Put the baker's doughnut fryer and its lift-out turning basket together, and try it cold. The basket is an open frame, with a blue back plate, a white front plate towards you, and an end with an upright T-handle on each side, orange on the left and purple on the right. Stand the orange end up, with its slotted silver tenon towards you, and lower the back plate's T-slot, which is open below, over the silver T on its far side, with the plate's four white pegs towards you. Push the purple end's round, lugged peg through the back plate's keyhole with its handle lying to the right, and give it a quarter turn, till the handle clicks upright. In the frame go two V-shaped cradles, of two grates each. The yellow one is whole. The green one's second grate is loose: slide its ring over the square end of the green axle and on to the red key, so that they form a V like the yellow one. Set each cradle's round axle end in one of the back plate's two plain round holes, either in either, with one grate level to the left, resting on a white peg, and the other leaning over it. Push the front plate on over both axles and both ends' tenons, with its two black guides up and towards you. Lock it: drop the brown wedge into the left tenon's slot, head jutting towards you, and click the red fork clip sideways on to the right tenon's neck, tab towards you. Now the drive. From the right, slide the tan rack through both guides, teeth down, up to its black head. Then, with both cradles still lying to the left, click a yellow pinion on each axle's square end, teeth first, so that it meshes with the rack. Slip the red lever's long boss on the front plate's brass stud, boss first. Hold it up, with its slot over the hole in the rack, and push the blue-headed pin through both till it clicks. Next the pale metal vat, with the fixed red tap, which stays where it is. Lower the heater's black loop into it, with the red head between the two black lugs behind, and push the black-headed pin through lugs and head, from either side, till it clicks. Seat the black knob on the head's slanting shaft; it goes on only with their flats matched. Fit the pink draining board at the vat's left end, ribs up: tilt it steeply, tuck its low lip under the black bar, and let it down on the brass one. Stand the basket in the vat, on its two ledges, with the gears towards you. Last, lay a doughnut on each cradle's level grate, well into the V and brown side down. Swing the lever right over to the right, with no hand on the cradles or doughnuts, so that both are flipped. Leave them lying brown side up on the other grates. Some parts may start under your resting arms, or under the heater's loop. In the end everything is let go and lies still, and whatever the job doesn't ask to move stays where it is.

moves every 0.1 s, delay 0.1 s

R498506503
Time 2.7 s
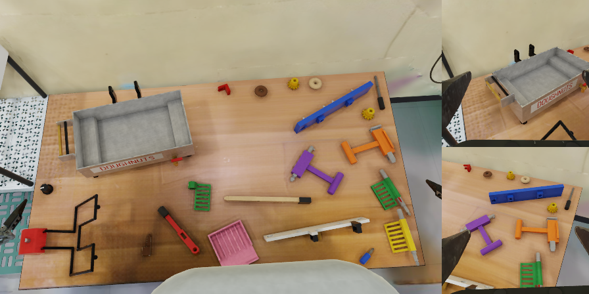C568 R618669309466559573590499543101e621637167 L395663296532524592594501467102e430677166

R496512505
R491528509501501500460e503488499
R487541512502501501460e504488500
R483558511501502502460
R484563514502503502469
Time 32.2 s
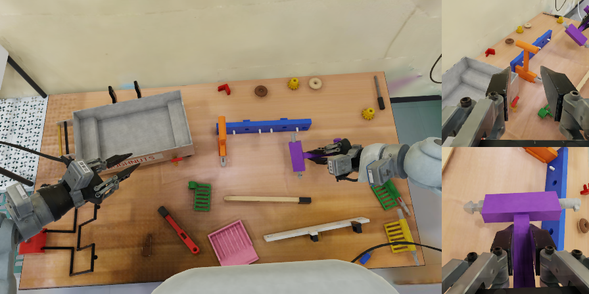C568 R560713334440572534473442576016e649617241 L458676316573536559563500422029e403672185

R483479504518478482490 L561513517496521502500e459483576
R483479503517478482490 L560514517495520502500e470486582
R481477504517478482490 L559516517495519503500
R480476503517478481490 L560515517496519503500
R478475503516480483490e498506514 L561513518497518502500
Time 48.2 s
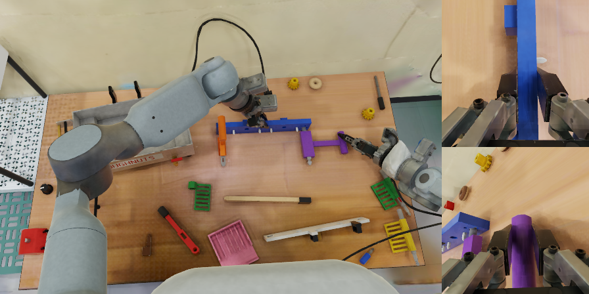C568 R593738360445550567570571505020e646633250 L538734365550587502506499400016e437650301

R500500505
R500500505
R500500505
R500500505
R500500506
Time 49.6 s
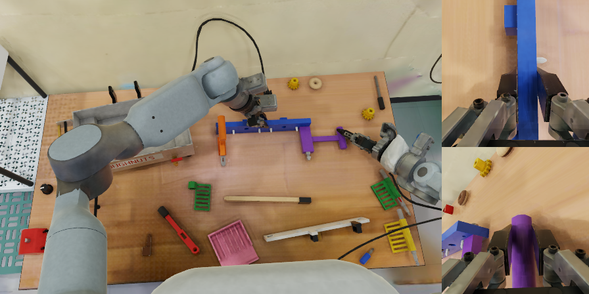C568 R593738363446550567571570504020e645634251 L537734365550587503506500400016e437650301

R498486501500500486490
R497480501501500481490
R494476500501500479490
R492475499501500479490
R490476499501499479490
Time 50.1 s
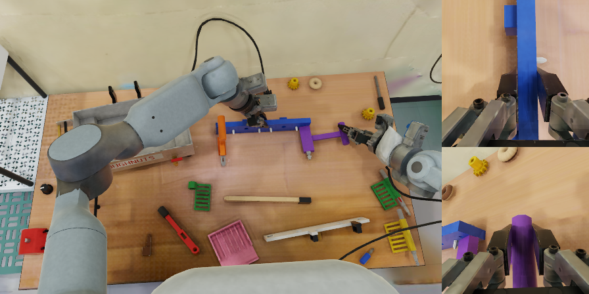C568 R593731364464564568589545505020e647627247 L537734365550587503506500400016e437650301

R488476499501499479490
R486477499501500479490
R484478499502500479490
R483482499501499484514
R483484498501499489500
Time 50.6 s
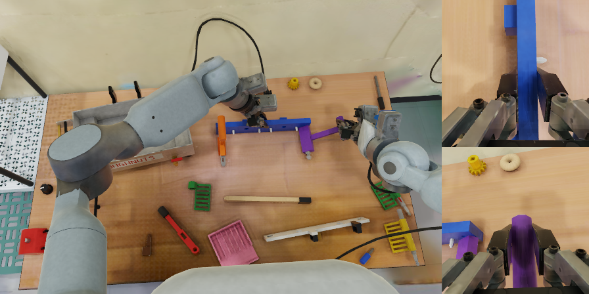C568 R588721364491572569600508505021e647626249 L537734365550587503506500400016e437650301

R483485498501499495500
R481489496500499499494
R483490497500499500491
R481491497500499500493
R481492497e498508504
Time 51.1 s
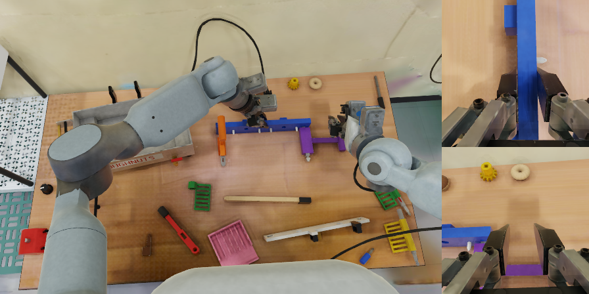C568 R581714363497571570600500505025e646628253 L537734365550587503506499400016e437650301

R480493498e497509505
R480495497
R481496497
R480497497
R480498497
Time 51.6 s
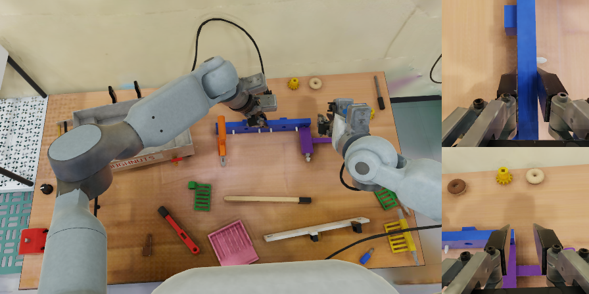C568 R572710363497571571600499505024e644631257 L537734365550587503506499400016e437650301

R481499497
R484499498
R491500499
R497500499
hold
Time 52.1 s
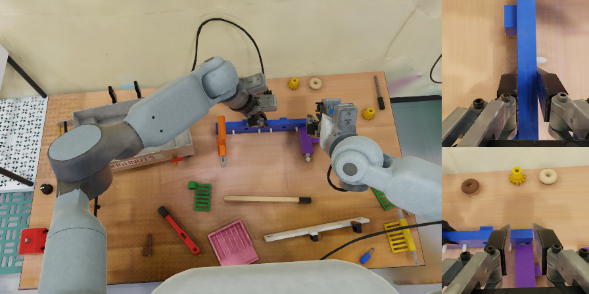C568 R565710362496571570600500506024e642634261 L537734365550587503506499400016e437650301

hold
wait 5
R499501499499500500518
R499501499499500500518
R500500500500500500512
hold
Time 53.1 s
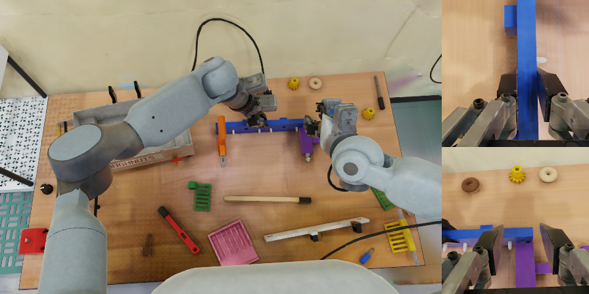C568 R565710362496571570600500506039e642634260 L537734365550587503506499400016e437650301

hold
hold
R506502499500496500540
R512505498500492500540
R527510496499484498536
